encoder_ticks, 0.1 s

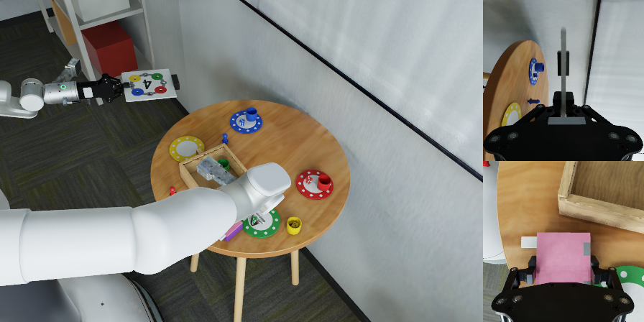R joints 82 19 -125 -45 46 -10 56, 490 -119 28, -11 41 -91, 96 27 0, 57. L joints 32 48 -1 -94 -130 6 -26, 427 375 149, 96 -25 -9, 9 -2 100, 4. Camera 223 -614 911, 35 56 -75, 86 -51 2
2986,2259,626,1536,2569,1938,2681,57,2410,2594,2032,979,570,2121,1756,4

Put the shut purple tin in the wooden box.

3025,2286,629,1474,2571,1972,2681,46,2411,2609,2044,978,672,2055,1741,0
